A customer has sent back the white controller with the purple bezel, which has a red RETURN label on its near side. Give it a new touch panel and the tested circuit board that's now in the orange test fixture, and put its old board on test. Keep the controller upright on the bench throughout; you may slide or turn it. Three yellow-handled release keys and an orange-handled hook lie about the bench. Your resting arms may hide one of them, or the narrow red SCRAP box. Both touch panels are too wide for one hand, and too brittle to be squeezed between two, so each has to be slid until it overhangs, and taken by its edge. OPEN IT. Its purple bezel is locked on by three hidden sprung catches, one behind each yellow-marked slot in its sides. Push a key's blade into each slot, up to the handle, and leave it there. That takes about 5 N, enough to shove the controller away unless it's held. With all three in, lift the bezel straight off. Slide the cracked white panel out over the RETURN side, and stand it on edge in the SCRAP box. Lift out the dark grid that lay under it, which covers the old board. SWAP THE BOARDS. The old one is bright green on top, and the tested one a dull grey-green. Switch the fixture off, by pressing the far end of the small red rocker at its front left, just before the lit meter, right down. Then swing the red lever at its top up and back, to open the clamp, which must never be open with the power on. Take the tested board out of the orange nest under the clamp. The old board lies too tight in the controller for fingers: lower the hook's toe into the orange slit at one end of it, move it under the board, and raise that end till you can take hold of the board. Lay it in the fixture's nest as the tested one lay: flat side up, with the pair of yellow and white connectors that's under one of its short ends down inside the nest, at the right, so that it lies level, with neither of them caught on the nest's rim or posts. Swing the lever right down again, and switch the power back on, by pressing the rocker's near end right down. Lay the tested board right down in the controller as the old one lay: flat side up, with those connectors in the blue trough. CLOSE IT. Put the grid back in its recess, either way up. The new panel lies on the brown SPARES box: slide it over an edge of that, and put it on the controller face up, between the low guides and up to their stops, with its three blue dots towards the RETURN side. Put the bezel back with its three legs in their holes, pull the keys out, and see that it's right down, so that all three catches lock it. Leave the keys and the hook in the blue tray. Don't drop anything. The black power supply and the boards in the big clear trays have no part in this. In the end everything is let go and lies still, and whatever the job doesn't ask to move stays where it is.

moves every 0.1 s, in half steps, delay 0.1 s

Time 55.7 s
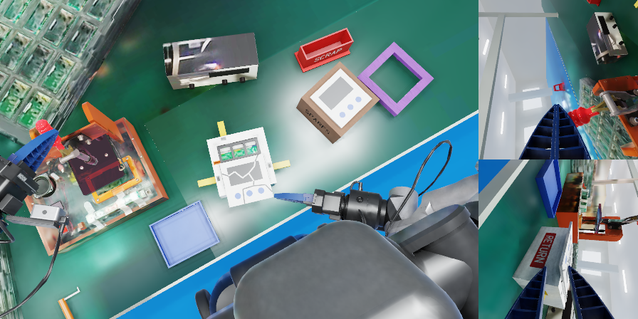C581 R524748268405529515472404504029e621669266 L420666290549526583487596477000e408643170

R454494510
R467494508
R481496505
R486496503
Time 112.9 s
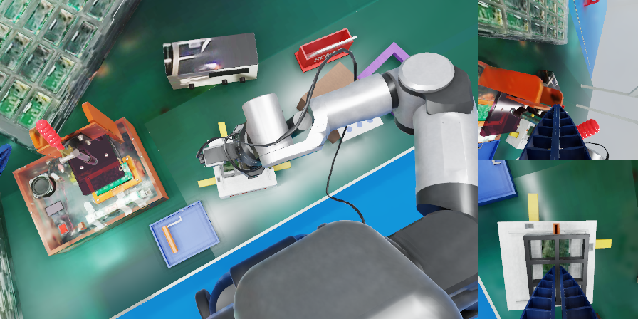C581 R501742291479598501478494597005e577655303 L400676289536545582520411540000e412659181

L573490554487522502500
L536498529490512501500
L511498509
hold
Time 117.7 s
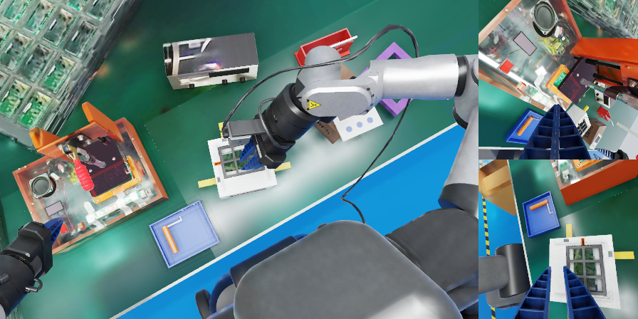C581 R505720285449577462480533592017e603643298 L404718252515580558514440579000e423665154

R597462514443536517506 L450600467471478508500
R629486534441548504506 L454600467471478508500
R633498535444550499500 L465578476478482505500
R636512531447552495500 L482540491489492503500
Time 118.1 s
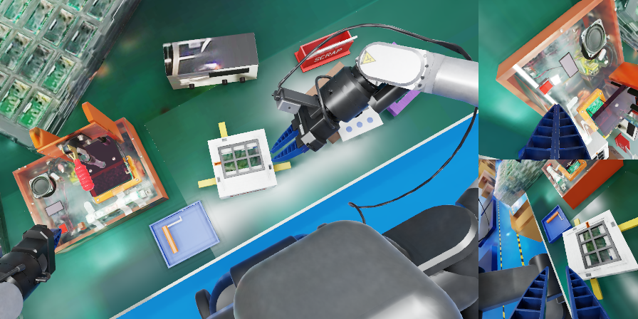C581 R527713288430552452500568574024e618641288 L395737245502590543504457590000e422667157

R637524530450552493500e549500446 L496510500
R636534527454554491500e541508448
R633538527457556490500
R632548526460558489500
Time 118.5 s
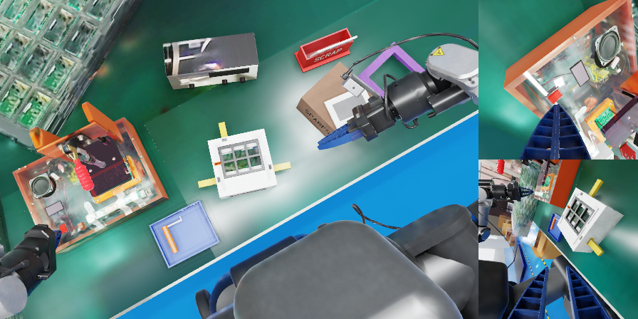C581 R553718294415541466526588540025e627641278 L394738245502591542503458591000e422668158

R629556527462560489500
R625566522467562489500
R621572525472564488500
R609582529480568490500
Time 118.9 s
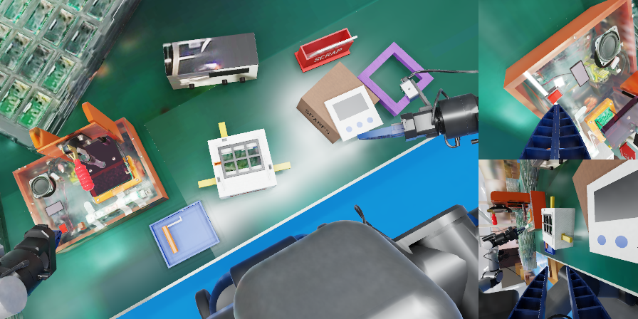C581 R578729301409542497542591502025e631647269 L394738245502591542503458591000e422668158

R599586537488572493500
R568576542499558497500
R540560546507546500500
R515530530507524500500
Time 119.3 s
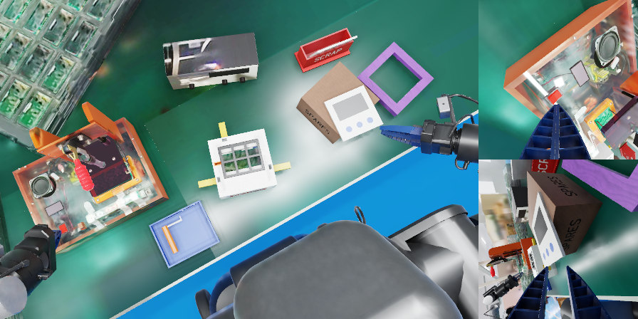C581 R592744311417544535540590482025e632657260 L394738245502591542503458591000e422668158

R507510504503506499500e498516485
Re499508490
hold
hold
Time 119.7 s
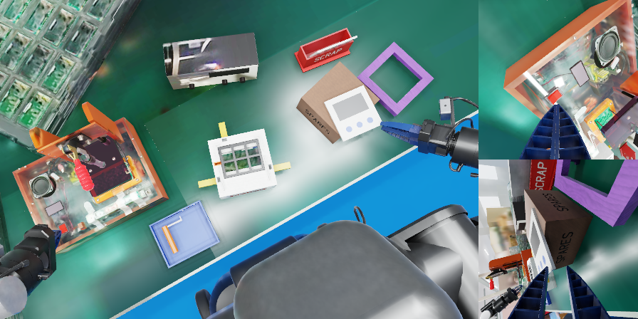C581 R593745312418544538540590482025e631660257 L394738245502591542503458591000e422668158

hold
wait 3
L500504500
L499508502
L499510502
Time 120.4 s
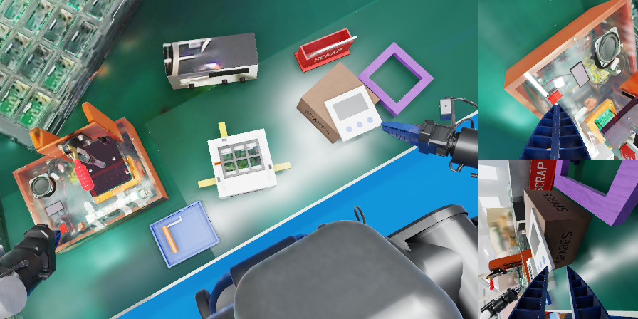C581 R593746312418544538540590482025e631660257 L394739245501591542503458591000e422668158

L500510500
L500508500
L502510501
L502510501
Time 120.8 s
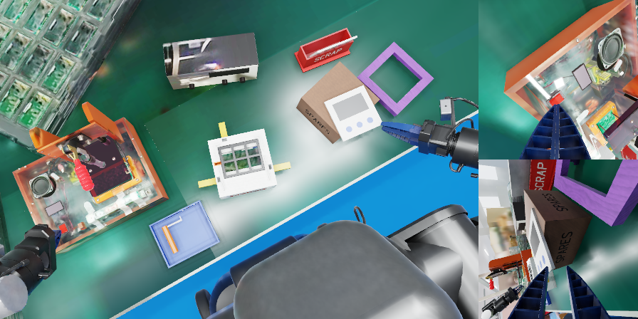C581 R593746312418544538540590482025e631660257 L393740245501591542503458591000e422668159

L503510499
L502510501
L502510501
L503510499
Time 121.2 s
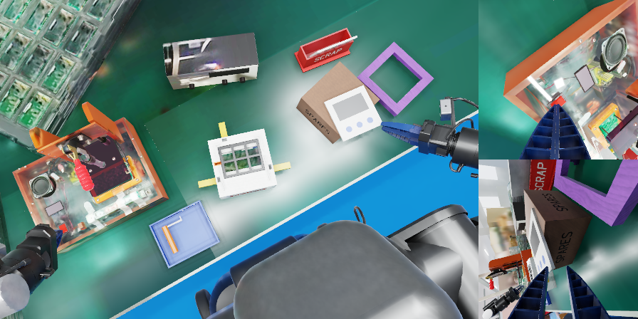C581 R593746312418544538540590482025e631660257 L393742245501591542503458591000e422669159

L503510499
L503508499
L503510499
L503510499
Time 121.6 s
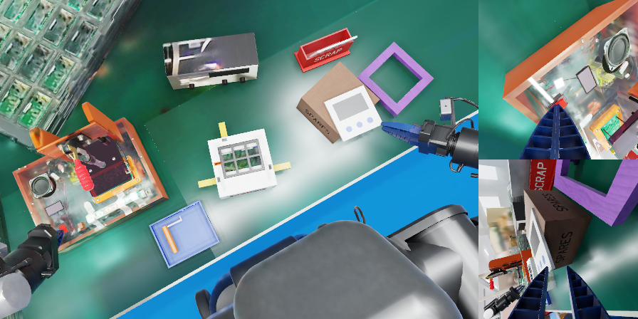C581 R593746312418544538540590482025e631660257 L393743245501591542503458591000e423670160

L500500500
hold
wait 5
R482498506
R466498514
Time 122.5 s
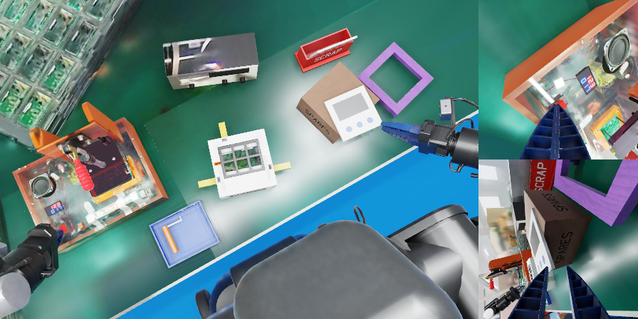C581 R592746312419544538540590482025e631660257 L393743245502591542503458591000e423670160

R467494515
R477496511
R485498509
R489496507
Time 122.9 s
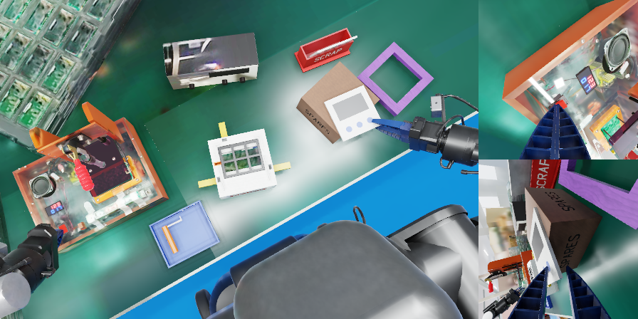C581 R587746314418544538540590482025e631659258 L393743245502591542503458591000e423670160

R493496507499502502475
R497496505499502502475
R501498503500500500484
R502498501501500498484
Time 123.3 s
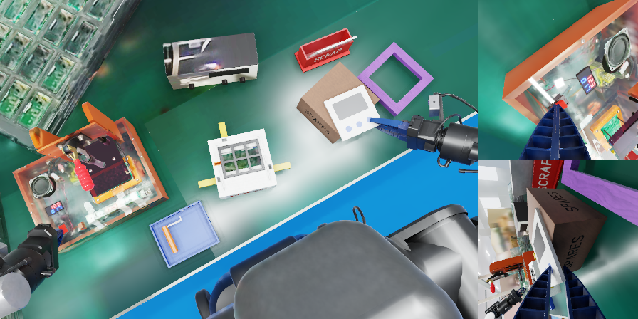C581 R586745315418543538539590481016e632658258 L393743245502591542503458591000e423670160

R498486503501500498484
R495474504
R493462503
R492456502500500500487
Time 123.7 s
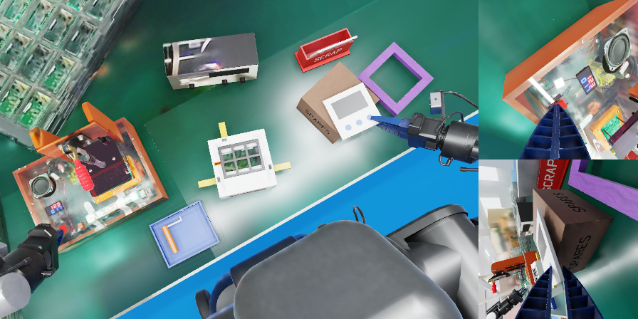C581 R585740315419543538539590482012e634653258 L393743245502591542503458591000e423670160

R492454502500500500488
R493456500498500499490
R495458501498500499492
R495456501500498500494
